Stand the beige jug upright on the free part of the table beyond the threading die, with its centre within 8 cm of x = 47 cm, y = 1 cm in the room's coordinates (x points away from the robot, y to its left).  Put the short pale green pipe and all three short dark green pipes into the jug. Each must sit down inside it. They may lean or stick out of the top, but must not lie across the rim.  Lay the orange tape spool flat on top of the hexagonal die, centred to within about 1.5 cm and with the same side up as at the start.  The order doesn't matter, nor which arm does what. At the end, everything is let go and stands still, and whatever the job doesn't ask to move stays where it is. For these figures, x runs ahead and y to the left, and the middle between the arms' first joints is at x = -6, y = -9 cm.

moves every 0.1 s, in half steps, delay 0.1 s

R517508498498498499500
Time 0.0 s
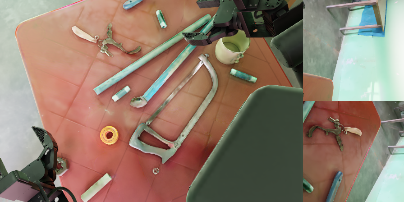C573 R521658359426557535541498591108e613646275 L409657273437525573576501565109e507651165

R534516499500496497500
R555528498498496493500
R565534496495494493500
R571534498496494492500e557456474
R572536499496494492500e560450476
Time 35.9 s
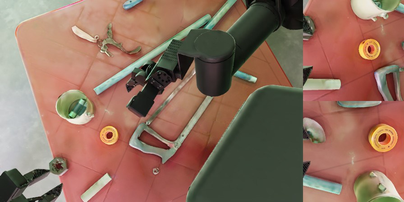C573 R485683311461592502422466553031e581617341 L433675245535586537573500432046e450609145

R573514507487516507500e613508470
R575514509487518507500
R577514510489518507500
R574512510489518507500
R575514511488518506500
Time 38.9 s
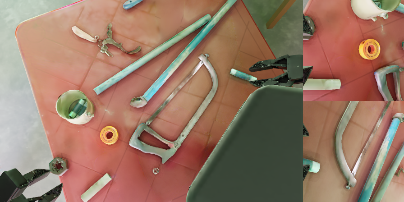C573 R582695329423563509508496600041e625583334 L433675245535586537573500432046e450609145

R519504502
R517504501497504500500
R514504501
R516506500497504500500
R514504501498504503500
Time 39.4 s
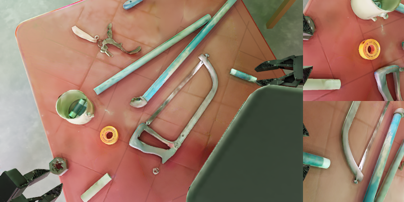C573 R586696330423563510512498599041e627586332 L433675245535586537573500432046e450609145

R516504500
R516504500497504500500
R512504502
R507504498
hold
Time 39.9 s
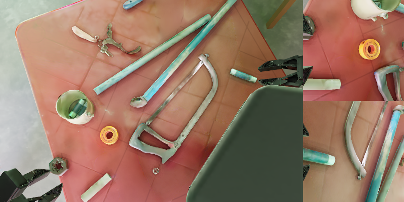C573 R589697331422562511514500599041e628589330 L433675245535586537573500432046e450609145

hold
hold
R494516498
R484532498500504500500
R476540501
R473540504
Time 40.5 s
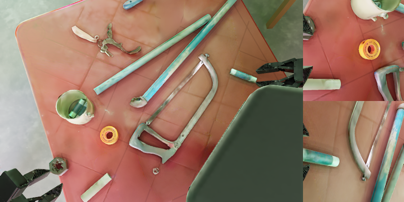C573 R588701330423562512515500599041e629591329 L433675245535586537573500432046e450609145

R481530508
R485518506
R492510504502500501483
R495506503500500500483
R498504503500500500463
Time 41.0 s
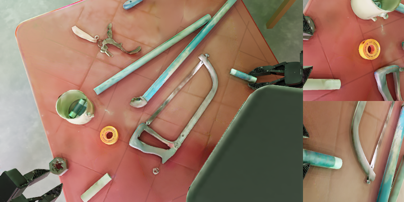C573 R585707330422562512516500599033e630596327 L433675245535586537573500432046e450609145

R499504504500502500471
R500504503500500500480
R502502501501500498480
R502490501501500498480
R502476501
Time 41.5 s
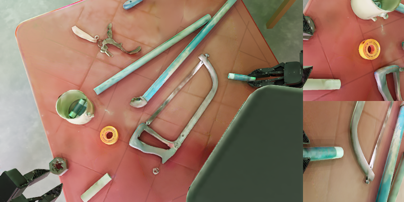C573 R584706331422561512516500599021e629595327 L433675245535586537573500432046e450609145

R500456500
R500444497
R500464497
R500488497
hold
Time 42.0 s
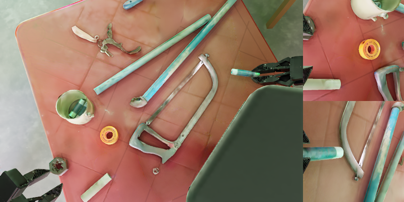C573 R584698331422562512516500599021e627588331 L433675245535586537573500432046e450609145

hold
hold
R483496496503494500504 L508512493501502498500
R467492494507490498500 L515524484504504495500
R443484498511484499500 L520536475506504492500
R431480496514480498500 L520540472507502491500
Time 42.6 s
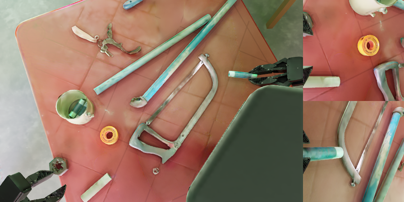C573 R581697329423563510510497599021e626585333 L435678244537584539572500430046e451609144

R426478497516480500500 L521540471506502489500
R424478496514480498500 L518538471506502492500
R426478497514480498500 L516534477505502494500
R425476494514478498500 L516532477503502492500
R425478491514478498500 L515528481506502492500
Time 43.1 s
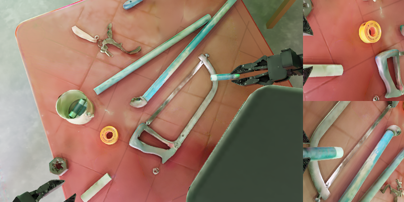C573 R564693327424565504491484598021e621575337 L440686238544579543570500428046e454609141

R424476493514478498500 L515526481505502494500
R424476493514478498500 L514524483504502495500
R425476494514478498500 L513522487504502495500
R425476491514478498500 L513522487504502495500
R425476491514478498500 L513520487504502495500
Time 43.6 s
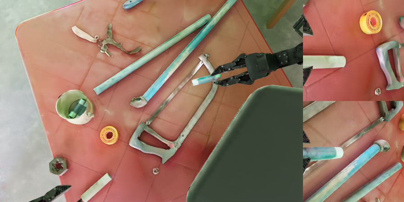C573 R547689325427568497472474592021e616568339 L443692234549575546568501427046e457611140

R425476491514478498500 L510516487
R424476493516478500500e481488508 L509516489501500496500
R424476493516478500500e483492509 L507514491
R428480488512478497500 L509512492501502496500
R428478488512478497500 L508508493
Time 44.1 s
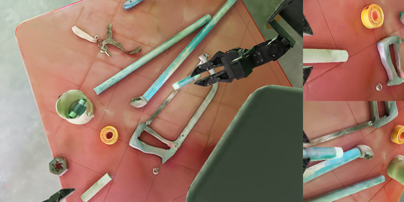C573 R530685323431571492453464581021e613565340 L445695232551572547567500426046e458613140

R423474490514478498500 L504508495
R422474492514478501500 L502506497503500500500
R422474492514480501500 L504506495
R425476491514480498500 L504506495
R425474489513478500500
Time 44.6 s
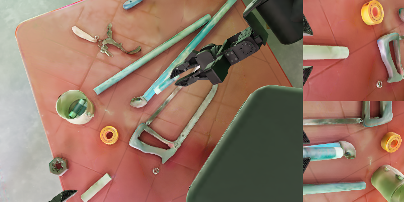C573 R513681321436576488437457565021e615573340 L446697231552571547567500426046e459614140

R422474492514480501500
R422474492513482500500
R419470489510484503500
R417468492512482504500
R420472495512480502500
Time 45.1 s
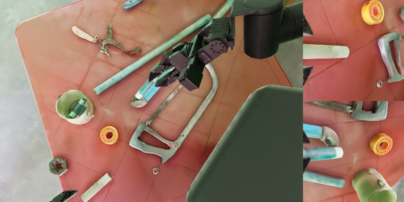C573 R496677318442580485424453545021e618606333 L446697231552571547567500426046e459614140

R421474493513480500500
R421474493516480500500
R421474490514478498500
R422474492513478500500
R424474496513478500500
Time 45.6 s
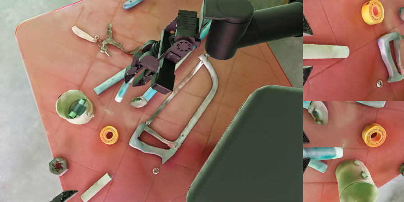C573 R479673315447584484416451524021e600622334 L446697231552571547567500426046e459614140

R427476493514478498500
R425476494517480498500
R427476493515480497500
R427476493514478498500
R425478494514478498500
